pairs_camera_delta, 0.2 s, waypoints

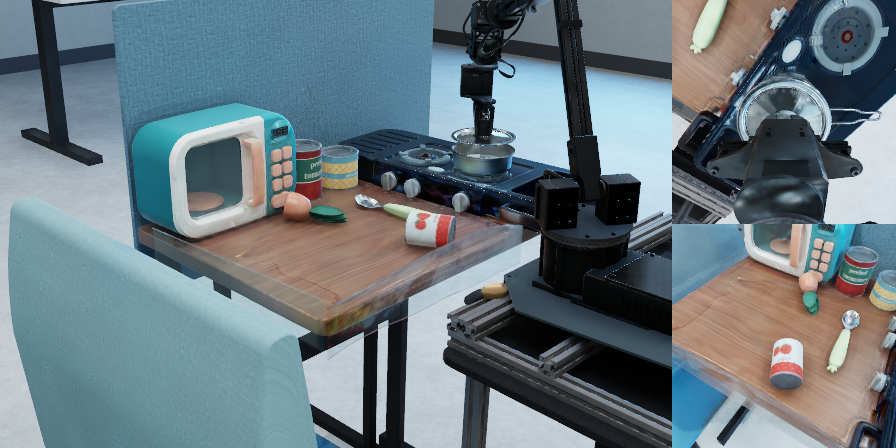R 223 -146 1303, 1 93 37, 9 -37 92, 12. Camera 464, 0 -93 -37

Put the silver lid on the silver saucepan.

position x=+0 y=+2 z=+0 rotation rx=+0.2 ry=-0.1 rz=+0.0 grip=-12
